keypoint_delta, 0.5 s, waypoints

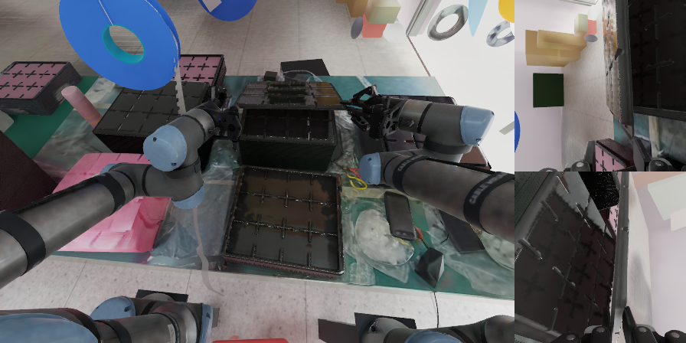R 253 459 531, -62 37 69, -10 -91 40, 15. L -104 427 518, 27 39 88, -5 92 -39, 38. Camera 750, -4 84 54, 100 4 0

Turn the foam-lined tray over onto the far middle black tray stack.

R500500500499486506502512494 L497494492499504499500496503
